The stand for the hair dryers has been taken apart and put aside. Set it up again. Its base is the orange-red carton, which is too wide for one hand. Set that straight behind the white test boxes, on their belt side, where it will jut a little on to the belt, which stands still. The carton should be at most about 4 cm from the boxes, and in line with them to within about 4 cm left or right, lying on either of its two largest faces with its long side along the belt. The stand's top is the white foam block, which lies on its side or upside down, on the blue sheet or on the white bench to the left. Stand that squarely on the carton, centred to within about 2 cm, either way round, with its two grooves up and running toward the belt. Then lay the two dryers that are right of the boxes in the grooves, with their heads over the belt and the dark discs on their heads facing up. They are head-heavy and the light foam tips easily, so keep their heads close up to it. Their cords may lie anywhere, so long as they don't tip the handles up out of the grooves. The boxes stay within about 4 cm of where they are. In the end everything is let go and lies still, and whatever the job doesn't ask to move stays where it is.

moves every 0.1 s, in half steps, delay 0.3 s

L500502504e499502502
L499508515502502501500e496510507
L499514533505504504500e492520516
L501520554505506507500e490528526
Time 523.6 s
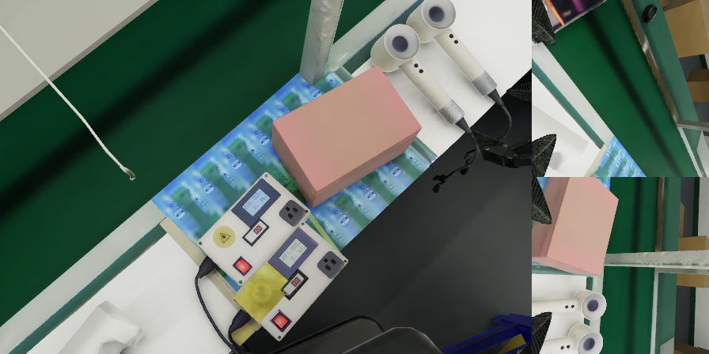C572 R589720351442558557569498573095e602713242 L396724241497559581600501502095e466690140

L505526572507510508500e484536537
L513528593510514512500e481542544
L520532610512516512500e478546554
L536530627513520515500e476548562
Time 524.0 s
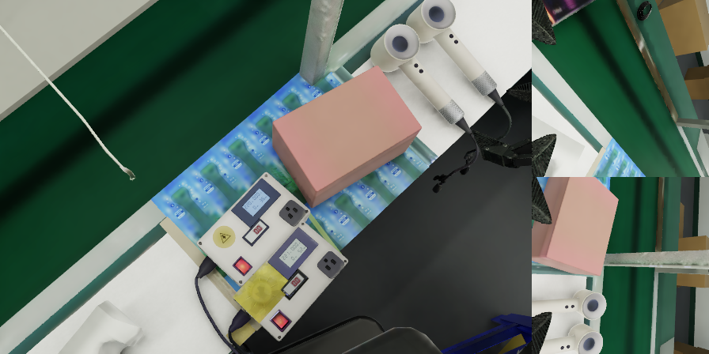C572 R589720351442558557569498573095e602713242 L396727248498557582600505499095e465694144

L549526642513524520500e474548572
L567518655512530521500e470546579
L584510666512534526500e467542586
L604500671516538532500e468536589
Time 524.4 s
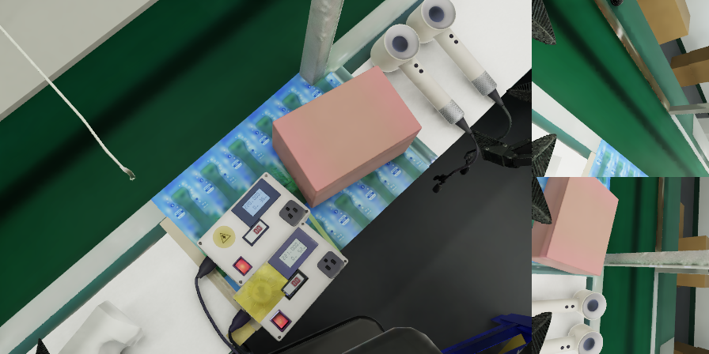C572 R589720351442558557569498573095e602713242 L401734270501551586598517488095e461703154

L627492669516542535500e469530592
L644488657516546537500e468524593
L658482646516548541500e467516595
L668482629517550544500e468510593
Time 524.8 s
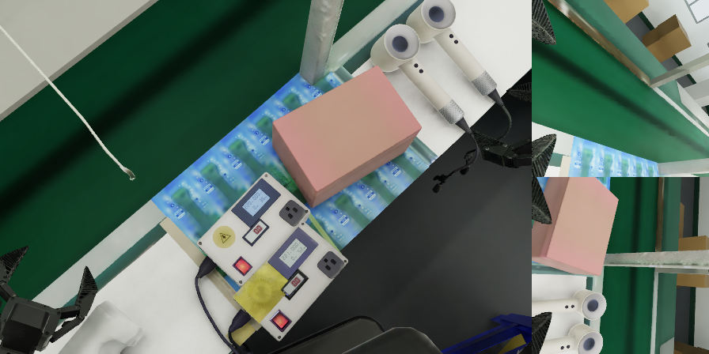C572 R589720351442558557569498573095e602713242 L418736302512545588586539468095e455711171

L679486607517554546500e469502592
L677496584518554549500e470496588
L671506561517554551500e471492582
L660518538514552549500e473486578
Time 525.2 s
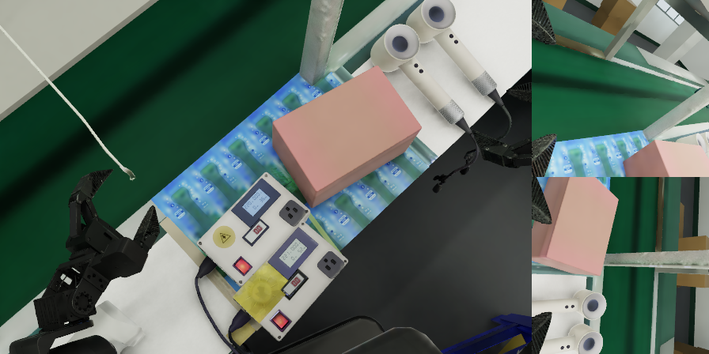C572 R589720351442558557569498573095e602713242 L450734329529542586555566449095e449714189

L642528520513550546500e474484572
L623538504513548546500e476482564
L599546493510544543500e477480556
L579548485508540539500e481480548
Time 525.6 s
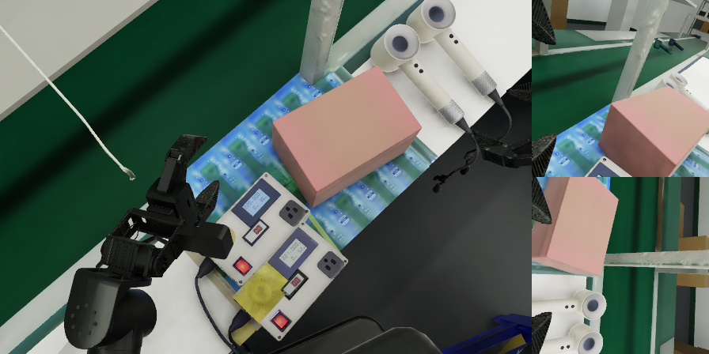C572 R589720351442558557569498573095e602713242 L483737340544546577508584446095e443712204

L554548484507532535500e483482539
L538542485505526527500e487484531
L525534485501520521500e491488522
L510518494503510512500e494492513
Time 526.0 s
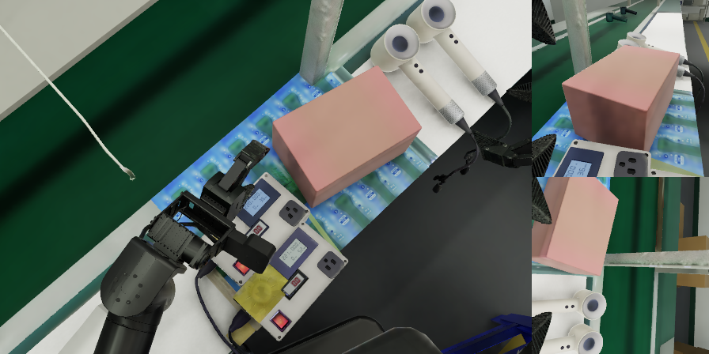C572 R589720351442558557569498573095e602713242 L502746338551555566468584456095e440709215

L501508498502504505500e496496505
hold
hold
hold
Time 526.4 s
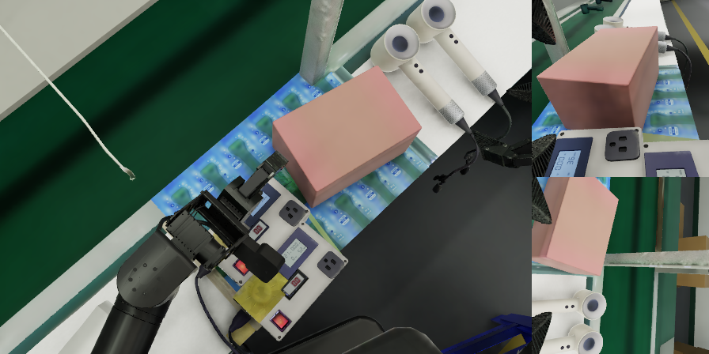C572 R589720351442558557569498573095e602713242 L507752336552560562453580462095e438707219

hold
R496502505500498500500e501500503
R482506514501492498500e505498513
R460512527504482497500e509496527
R440516540504472495500e512494539
R427524549505466494500e517490553
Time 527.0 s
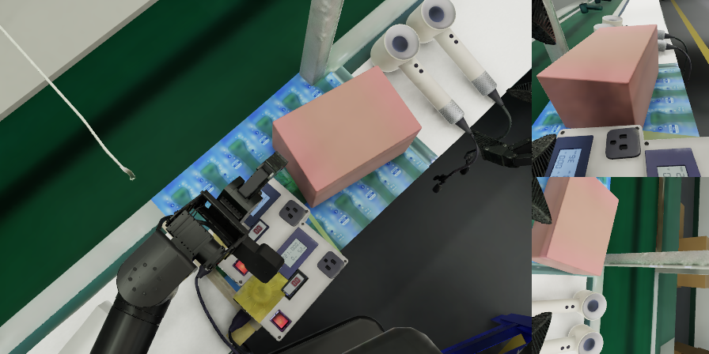C572 R588721351441558556568498573095e603713243 L507752336551560561452580462095e438707219

R416526553508462493500e519484561
R411534550509458491500e522480564
R413540546510458489500e524474570
R421544539508458488500e525468572
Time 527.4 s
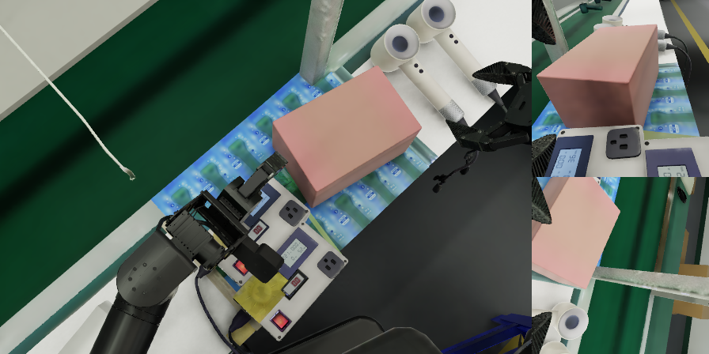C572 R576725359433559545551493585095e605711251 L507752336551560561452580462095e438707219

R435550533508460488500e527462573
R455552529508462488500e528456571
R480556523506468487500e527452569
R504554524506474487500e527450562
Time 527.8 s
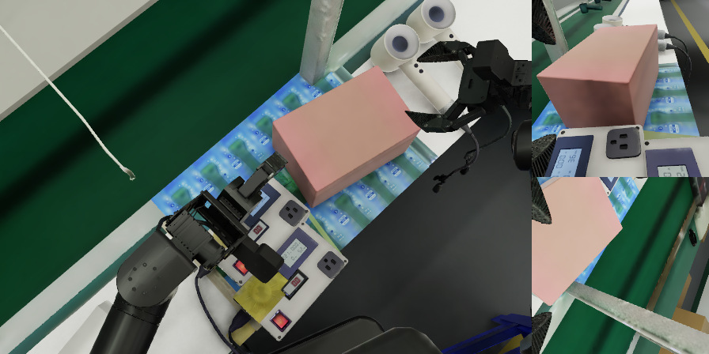C572 R559734367426561528523484596095e610706264 L506752336551560561452579462095e438707219

R529550523506480487500e526448555
R549542522507484486500e525448548
R565534523507490486500e525450541
R574524523506494487500e521454535
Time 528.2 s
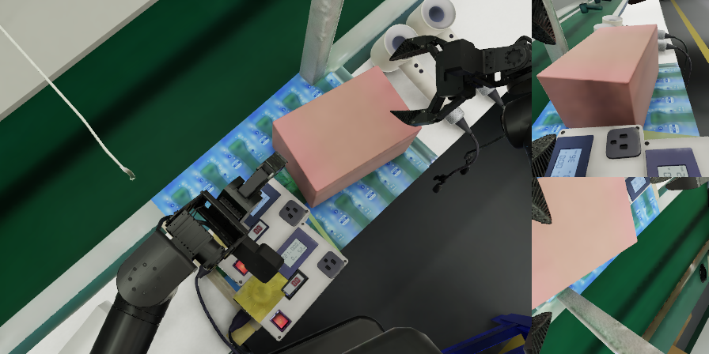C572 R554744371425565515500477597095e615697277 L506752336551560561452579462095e438707219

R575518519505498489500e518458527
R569510518504500491500e516466521
R556504514504500493500e510474516
R535500510e506484510
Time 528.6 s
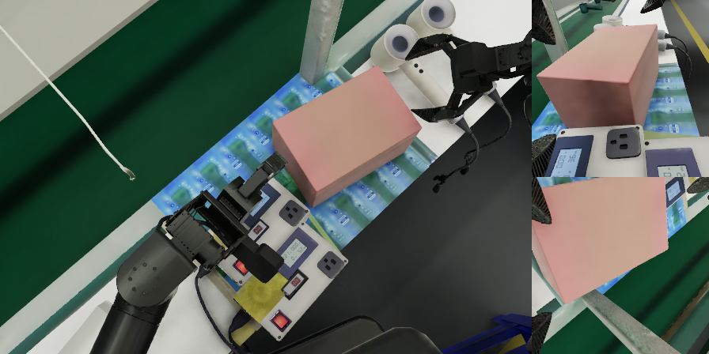C572 R566751375430570513491473596095e619689284 L506752336551560561452579462095e438707219

R513498504e503492504
R504500502
hold
hold
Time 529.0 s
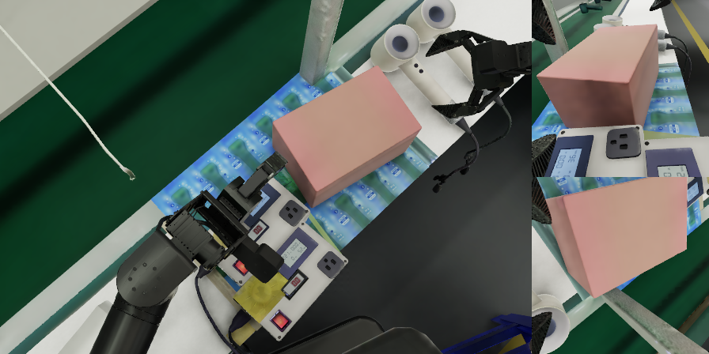C572 R575752377432572514490472595095e621684287 L506752336551560561452579462095e438707219

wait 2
R498504499500500500460 L502504501500500500460
R496510498500500500460 L503510504500500500460
R495520497500500500460 L506518505500500500460
R491526496500500500460 L512524508500500500460
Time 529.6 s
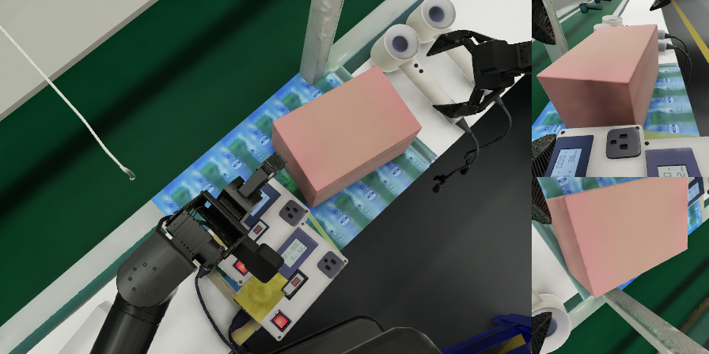C572 R576752377432572514490471595093e621684287 L506752336551560562452579463094e438707219

R491522496500500500460 L511522505498500499460
R489522495500500500460 L511520505499500497460
R489524495500500500461 L510522507501500498463
R490526493498500499474 L510526507500500500477
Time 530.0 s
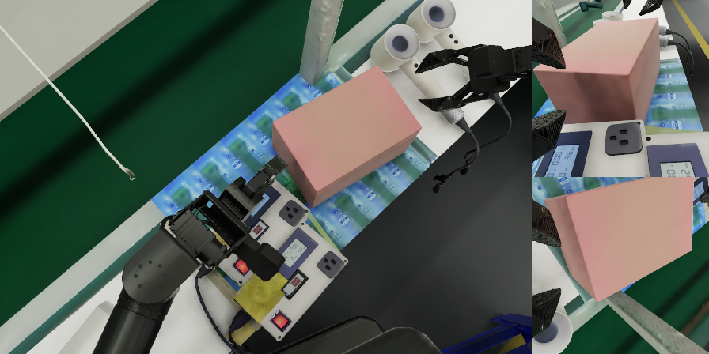C572 R575756377433572515490471595045e620685287 L507756337551560562452579462044e439707220

R487524494500500500488 L514524509500500500490
R484524492 L517522511
R486518491 L514514507
R486512489 L517504506
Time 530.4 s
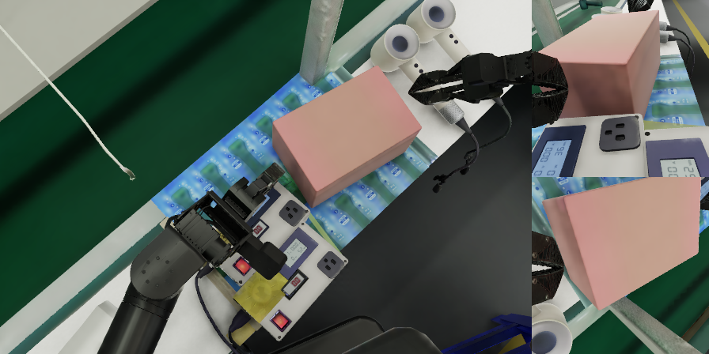C572 R573760376433573515490471595000e618686287 L508761338551560562452580462000e441707221

R483506489 L520496510
R481502489 L525488508
R483496489 L524482505
R487494494 L519484503
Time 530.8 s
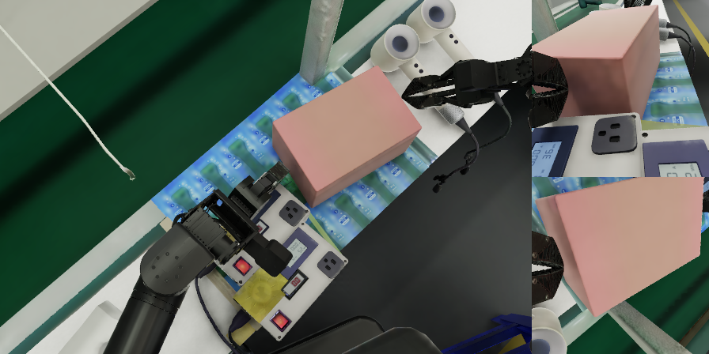C572 R570763375433572515490471595000e618688286 L511763340551560562452580462000e443708223

R482492491 L527478504
R474490490 L535470506e502496514
R472484489 L538464505503504495500e500494513
R469482487500496504500 L540460504503506495500
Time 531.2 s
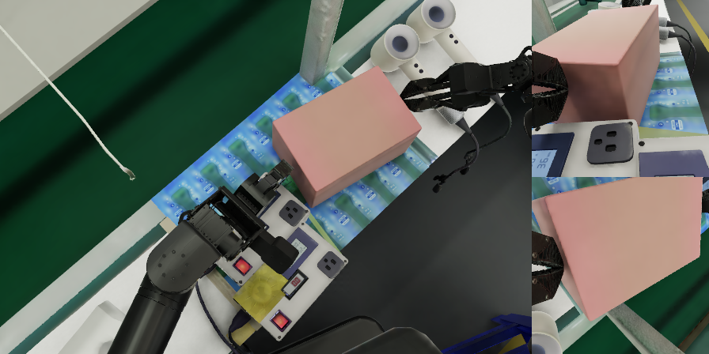C572 R569763374434574516491471595000e620688284 L512763340549561562451578461000e444708224

R468468489500494504500 L538446503505506494500
R469456490499494506500 L538432503506504492500
R470440488501492507500 L538416505507504490500
R469434485501492507500 L537410502507506490500
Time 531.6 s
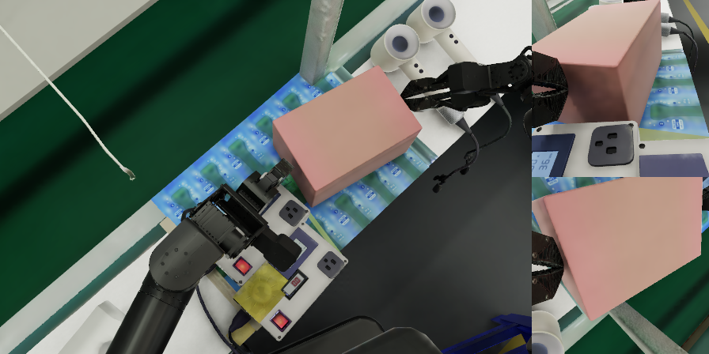C572 R569762374436575517492472596000e622687283 L512762340547564561450576459000e444707225

R468430484501492507500 L533406501506506492500
R466428483499492506500 L530402502506506492500
R454428480497488510500 L516400499508506493500
R440426477496484513500 L504402493507506495500e469482505
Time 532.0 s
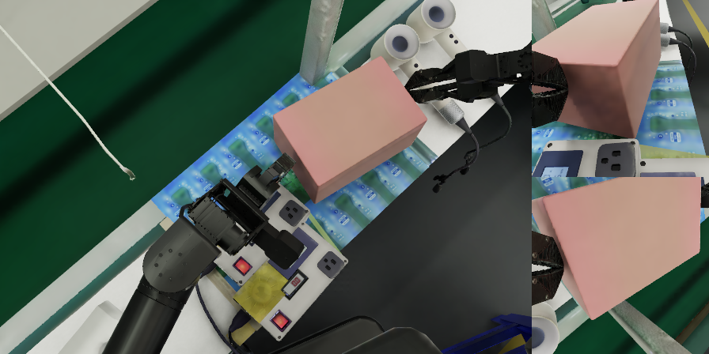C572 R569752374435574517493472596000e626685281 L512753340548564560450576458000e442707225

R417424478494478517500 L486402484504508495500e458476500
R403420479492476521500 L476404477504510497500
R384422479492476521500 L459408474504510502500
R376424475494476517500 L450408471504512502500
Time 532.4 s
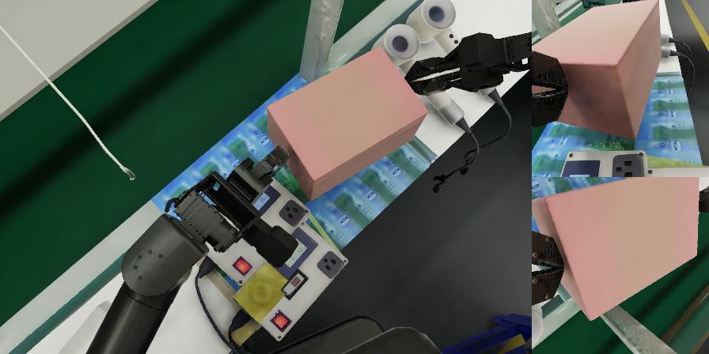C572 R565740373433573512489475596000e628682282 L508740338548565560450576458000e437704224

R402440477498480513500 L470428483504510500500
R432460480499486511500 L493450496506504496500
R453478477498490508500 L516464494504506493500
R456482476499490506500 L517466493503506495500
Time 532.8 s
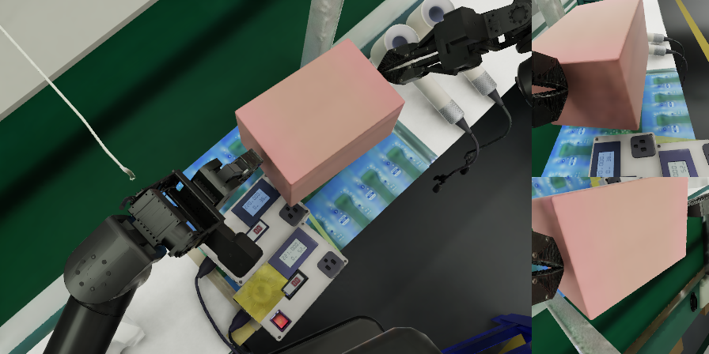C572 R549728371426568501481478596000e622682288 L496728333548568556445572459000e428698222

R456482476499490506500 L515466496504506495500
R457482479499490506500 L514466498505506494500
R460482478499490506500 L516466499505504494500
R460484476499490506500 L518468500505504494500
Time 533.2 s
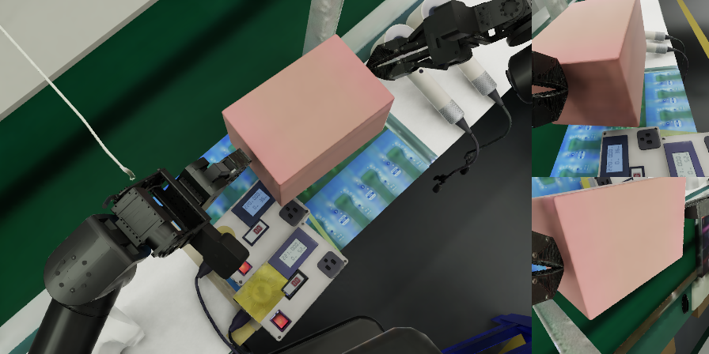C572 R545725371425567499479477595000e620682290 L492725331547569555444571458000e425696221

R462486477497490505500 L519468498504504495500
R463486475497490505500 L519470498504506495500
R462486477500490504500 L520466501505506494500
R463488475500490504500 L519468503505504494500
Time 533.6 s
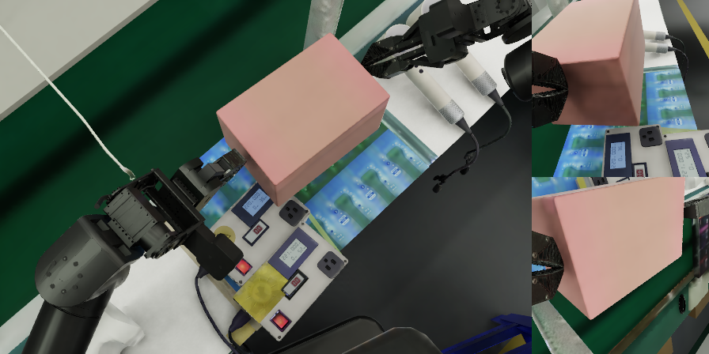C572 R543723371425566499478477595000e620682290 L490724331547570554443571458000e423695221

R462486477499490506500 L517470502505504494500
R462486477499490506500 L518470500505504494500
R462486477497490505500 L518468500505504494500
R463486475497490505500 L521468499505506494500
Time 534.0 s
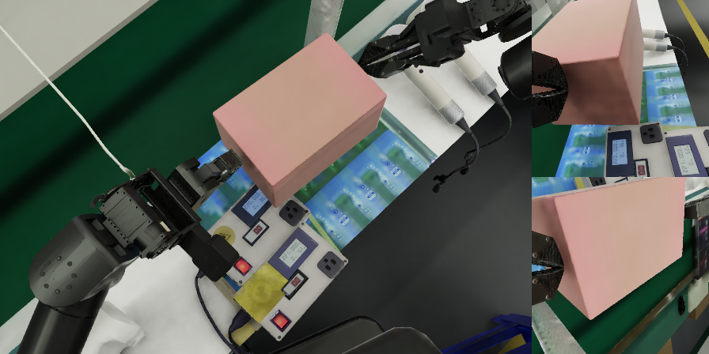C572 R541722371425566498478477595000e619682291 L489723330547570554442570458000e423694221

R463486475499490506500 L520468501505506494500
R463488475499490506500 L518470500505504494500
R465488476497490505500 L519472503505504494500
R469490476498490504500 L523474502505504494500
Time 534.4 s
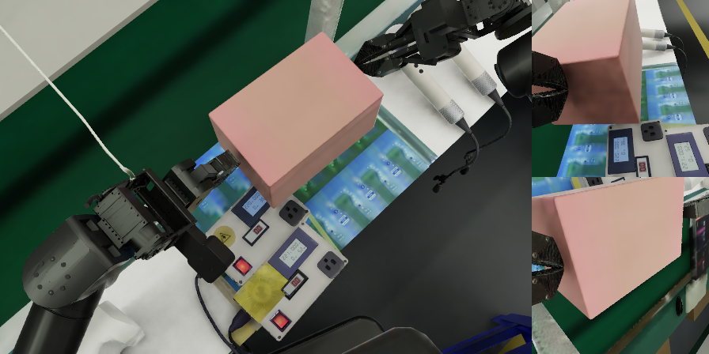C572 R539721370425566498477477595000e618682292 L488722329547570553442570459000e422693220

R471490477500490504500 L526474502504504493500
R472492475497492505500 L526474502504504493500
R471492477497492505500 L525474503505504494500
R473492478499492506500 L525476503505504494500
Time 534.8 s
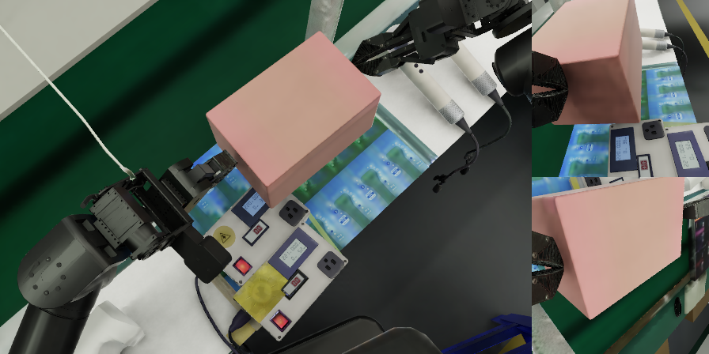C572 R538721370425566497476477594000e618682292 L487722329547570553442570459000e421693220

R473492478499490506500 L527476504505504494500
R473492478499490506500 L527476504505504494500
R473492478497492505500 L525476503506504492500
R473492478498492504500 L525476503506504492500
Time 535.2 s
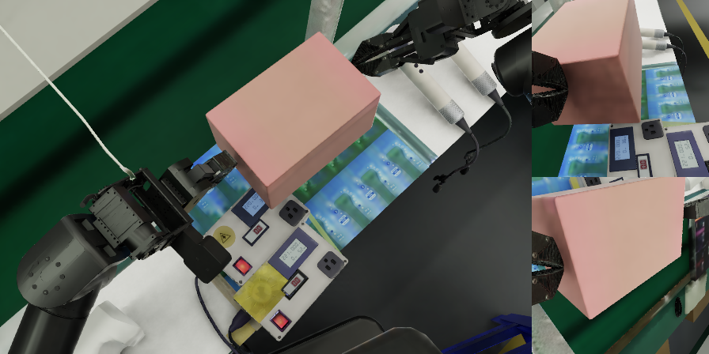C572 R538721370425566497476477594000e618682292 L487722329547571553442570458000e421693220

R471490477500492504500 L525476503505504494500
R471490477499492506500 L526478502505504494500
R474490476499490506500 L526478502505504494500
R474490476497490505500 L528476502506504492500
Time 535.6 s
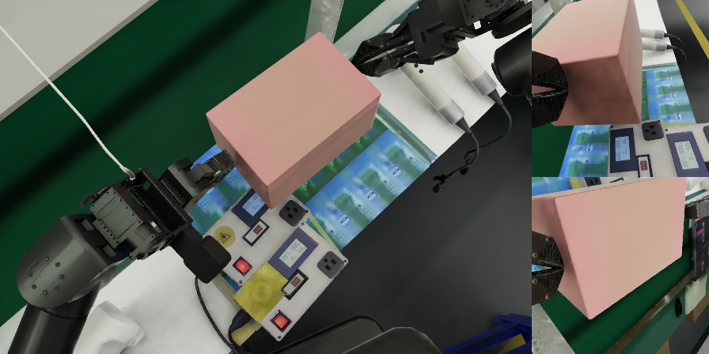C572 R538721370425566497476478595000e617682292 L487721329547570553442570459000e421693220

R474490476497492505500 L528476502506504492500
R473490478499492506500 L528476502505504494500
R471492477499492506500 L526476502505504494500
R473490478499492506500 L528476502505504494500
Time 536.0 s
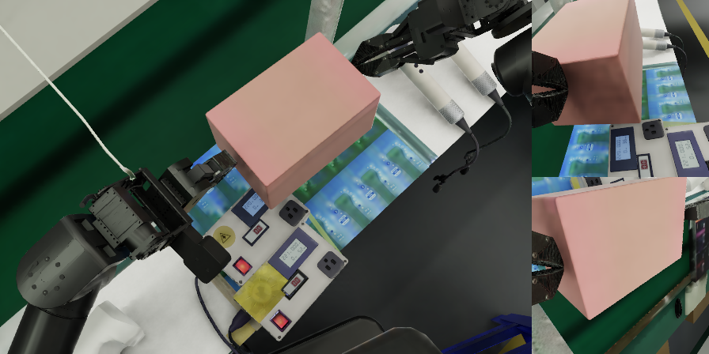C572 R538721370425566497476477594000e618682292 L487721329547570553442570459000e421693220

R473488478499492506500 L528476502505504494500
R473488478499492506500 L528476502505504494500
R473488478499492506500 L528474502506504492500
R473488478497492505500 L530474503506504492500
R462486477499490506500 L521472499504506493500
R450482475500490504500 L509468495503506495500
R442482472500488504500 L499466497504504495500
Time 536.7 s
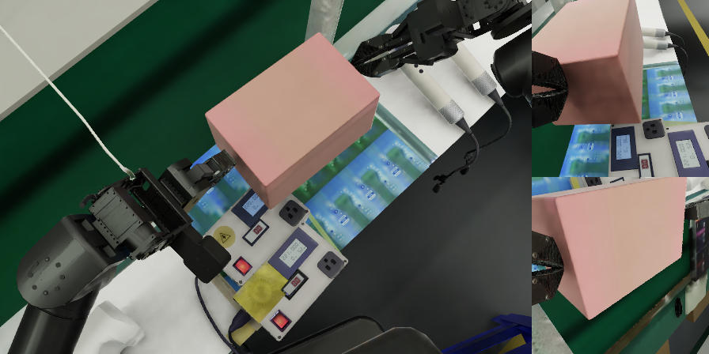C572 R538721370425566497476477594000e617682292 L486722329546571553442570459000e421693220

R440480473500488504500 L496466498504504495500
R442480474500488504500 L500468496504506495500
R447482472500488504500 L501470498504506495500
R447488472500490504500 L499474502504504495500
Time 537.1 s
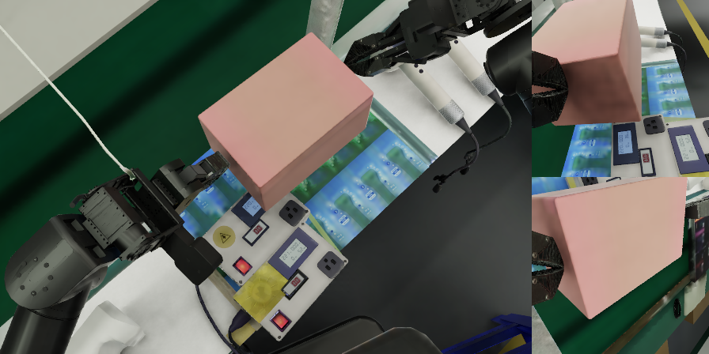C572 R534720370426567497475477594000e616682293 L484720328547571552441569458000e419691220

R444494473500490504500 L499478502504504495500
R440496473502490505500 L495482502504504495500
R441494476500490504500 L496480503505504494500
R451492474500490504500 L505478503505504494500
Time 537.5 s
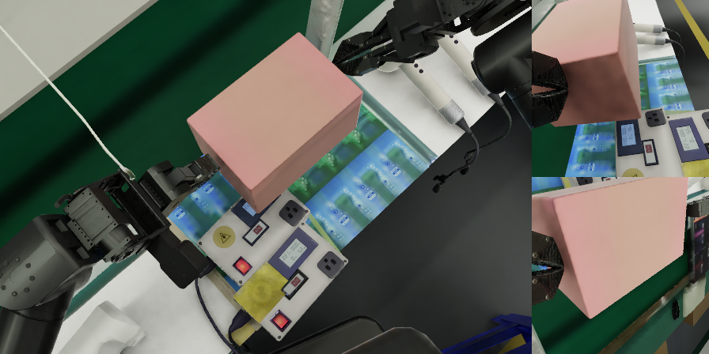C572 R529719369426567496474477594000e614682294 L479719326547572551439568459000e417689218

R451496476500490504500 L507482504505504494500
R450504475500490504500 L506486505505504494500
R445508475500490504500 L499490506505502494500
R445506475500490504500 L501490507505504494500
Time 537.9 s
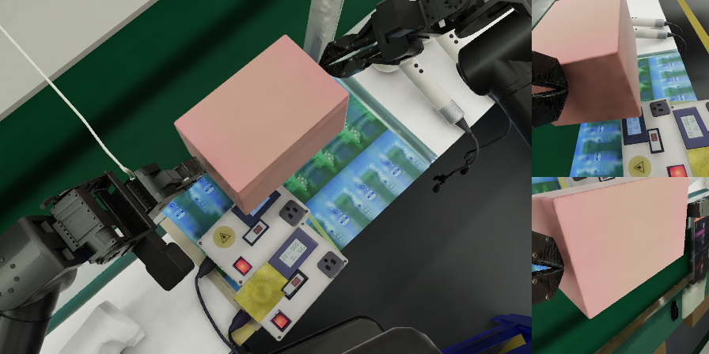C572 R524720369427568497473475593000e611683295 L475720326546573550438567459000e415687217

R454498475499492506500 L508486506505504494500
R454498475499492506500 L508486506505504494500
R450504475499490506500 L505488507505504494500
R444508473498490504500 L498492508505502494500
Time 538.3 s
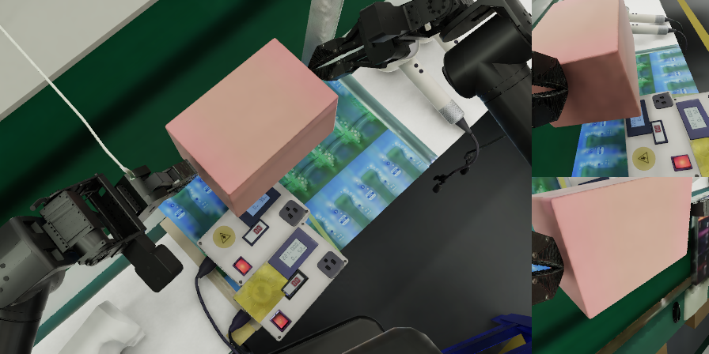C572 R520723369427568497472475593000e608685296 L470723325546574550437566459000e414687216

R445506475500492504500 L501490507505502494500
R454496475499492506500 L510484507505504494500
R453500473497490505500 L510486507505504494500
R450502475500490504500 L506488510505504494500
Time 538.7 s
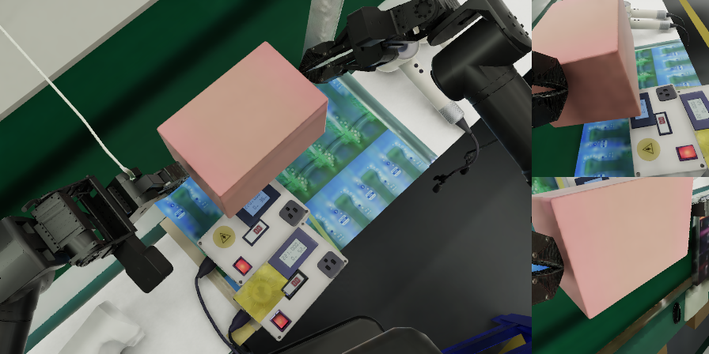C572 R515726370427569497472474593000e605686297 L467725325545574550437566460000e414686216

R444504473500490504500 L501492507505504494500
R443504475500490504500 L503490508505504494500
R452498475499490506500 L512484508505502494500
R452496475499492506500 L511484510506502492500
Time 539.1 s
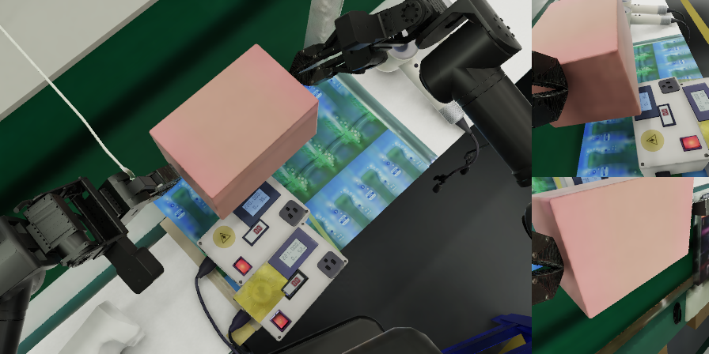C572 R512728370428569498472474592000e603686297 L463728325545574549436565460000e413685215

R448500475500492504500 L509488509506504492500
R442504472500490504500 L501492507505504494500
R442504474500490504500 L503490508505504494500
R452496475499492506500 L513484511505504494500
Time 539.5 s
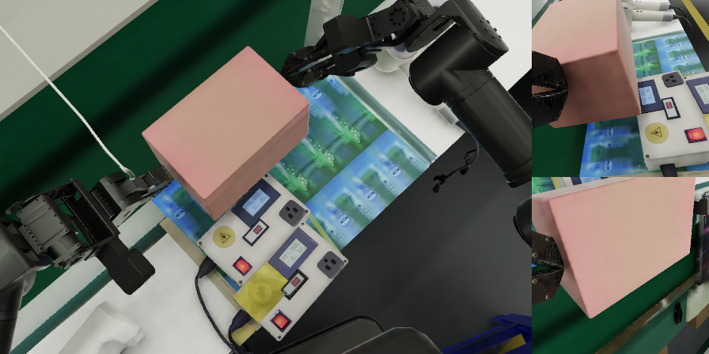C572 R508730370428569498472473592000e600687298 L460730325545574549436565460000e413684215

R451496474499492506500 L511484510505504494500
R448500475500490504500 L508486511506504492500
R442504472500490504500 L504490511505502494500
R442500474502490505500 L504490511505504494500
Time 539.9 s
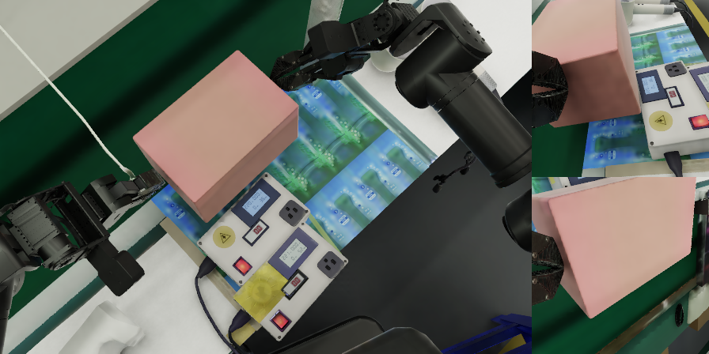C572 R503733370428570499472473592000e596688298 L456733325544575549435564460000e412684215

R453496473501492507500 L514482511506504492500
R452498470499492506500 L513484511506502492500
R451502469500490504500 L511488510505504494500
R443506466500490504500 L506494505505504494500
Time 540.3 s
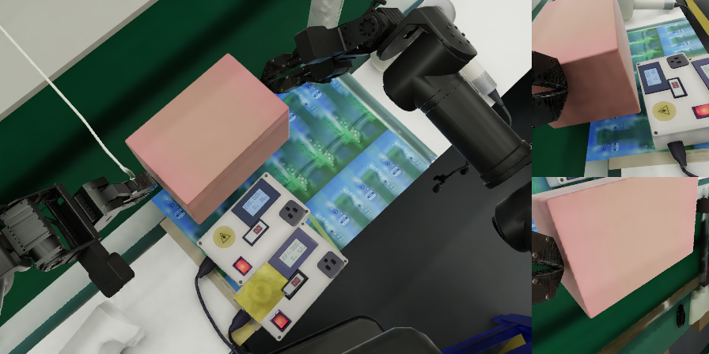C572 R499736370429570499471472591000e593689299 L452735324544576548434564460000e412683215

R446504469500490504500 L509490509506504492500
R448506466500492504500 L513492506506504492500
R449506464502492505500 L512496503505502494500
R450510460500490504500 L513496502505502494500
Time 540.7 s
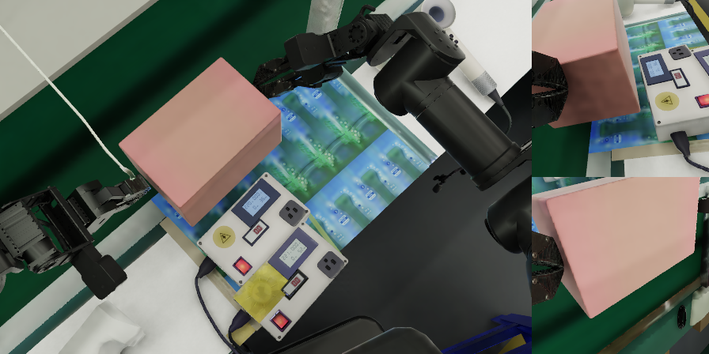C572 R496739370429571500471471591000e591690299 L448738324544576548434563460000e412683215

R451510458500490504500 L514498503505504494500
R453508459499490506500 L517496502506504492500
R454510458499490506500 L518498500506504492500
R453512455500492504500 L519500498506504492500
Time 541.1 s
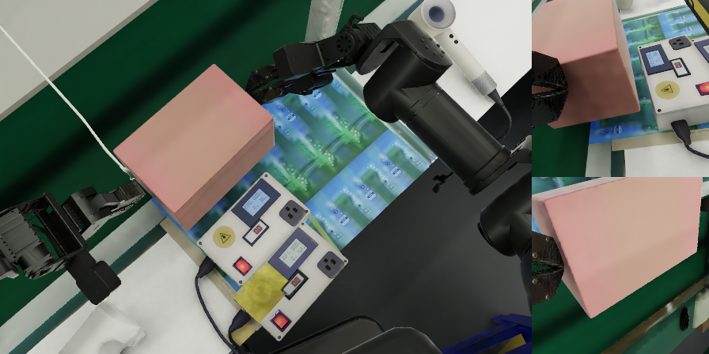C572 R492743368430571501471470591000e588691298 L445742322543576548433563461000e411683214

R456512454500492504500 L518500500505502494500
R454510453500490504500 L518500500504502493500
R456512454500490504500 L518498500504502491500
R454510453500490504500 L519500498506504492500
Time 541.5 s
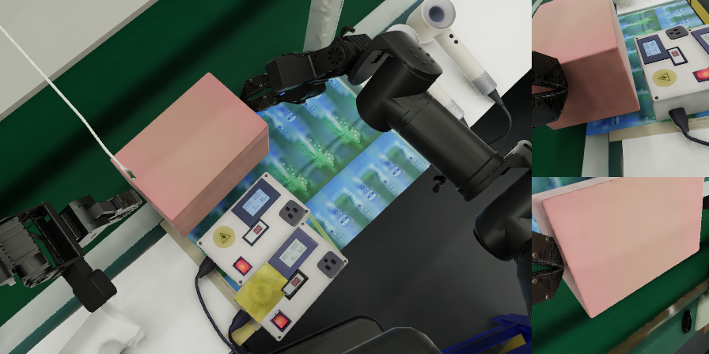C572 R490747366430572502471469590000e587692297 L443746319543577547432562461000e411683213

R456508454498490504500 L521498499506504492500
R455508456500492504500 L520498501504502491500
R454510458499492506500 L519498503506502492500
R458506455497490505500 L520494505505502494500
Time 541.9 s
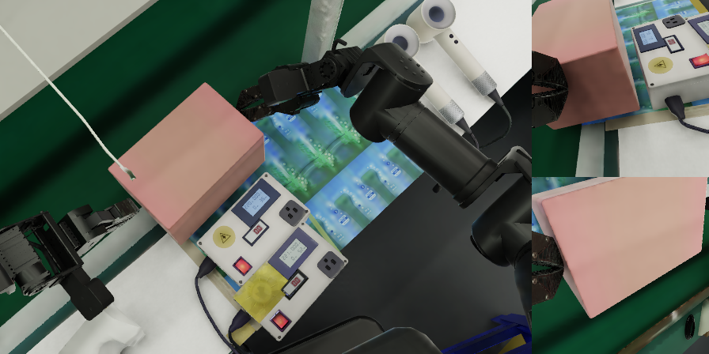C572 R488752363431573503470468590000e586694295 L441751316543577547431562461000e411683211

R465504463497490505500 L520494505506502492500
R470504470499492506500 L517496506506502492500
R474508472499492506500 L516500503504502491500
R476512471498492504500 L520504505504502493500
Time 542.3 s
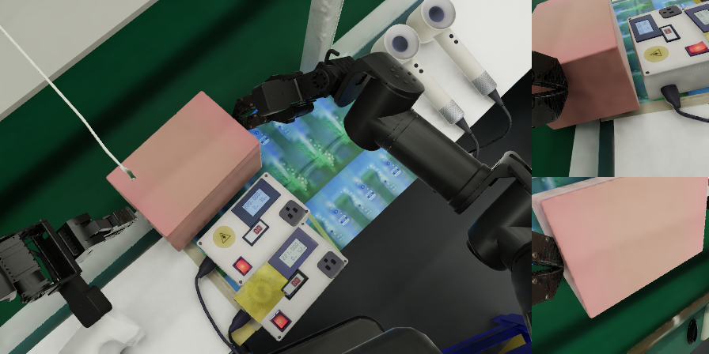C572 R486756361432573503469468590000e585695294 L440754314543577546431561461000e411684209

R479516474498494504500 L523510507505502494500
R479506479500496504500 L527502509505502494500
R486502487498494504500 L518496504504500493500
R493498496499494506500 L506496501504500493500
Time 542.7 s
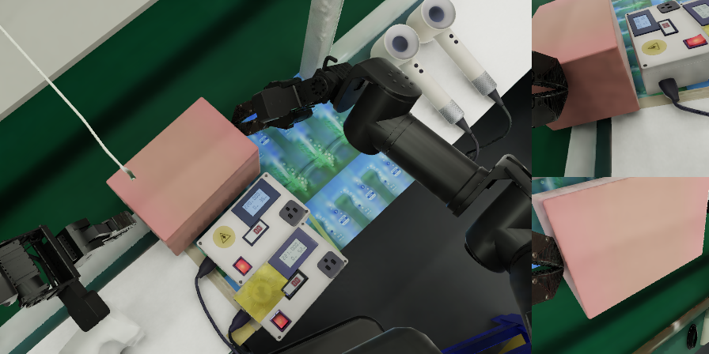C572 R485760360432573502468468589000e585696294 L439758313544577546431562462000e411684209

R500498504499496506500 L496500498504500495500
R507502512 L488504492
R513504515 L486508489
R515490519 L484498483
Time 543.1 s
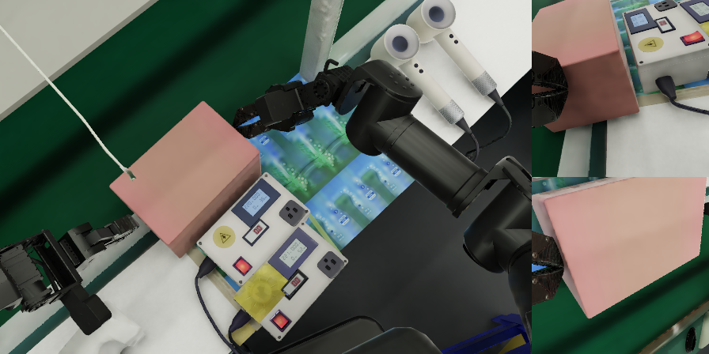C572 R486762359430572500467467588000e584696294 L439760312546575547433564463000e411685208

R517476520 L483484480
R524434529 L478438476
R527398531 L476404473
R525416526502502501540 L484428479498500504540
